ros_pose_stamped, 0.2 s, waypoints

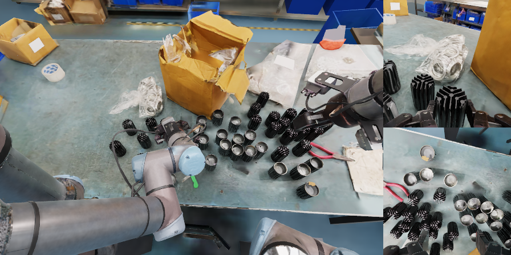R 344 -299 308, 26 6 -96, -21 98 0, 70. L 459 133 86, 71 38 -59, 52 -85 7, 47. Camera 72 -1 750, 50 4 -87, 5 -100 -2
right_pose: {position: {x: 0.3438, y: -0.2992, z: 0.3078}, orientation: {x: -0.103, y: 0.986, z: 0.015, w: 0.133}}
right_gripper: {position: 0.0696}
left_pose: {position: {x: 0.4593, y: 0.1334, z: 0.0856}, orientation: {x: -0.853, y: -0.257, z: -0.446, w: 0.091}}
left_gripper: {position: 0.0471}

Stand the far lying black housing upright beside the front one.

right_pose: {position: {x: 0.3437, y: -0.2995, z: 0.3078}, orientation: {x: -0.100, y: 0.986, z: 0.015, w: 0.130}}
left_pose: {position: {x: 0.4572, y: 0.1353, z: 0.0616}, orientation: {x: -0.857, y: -0.202, z: -0.461, w: 0.109}}
left_gripper: {position: 0.0067}
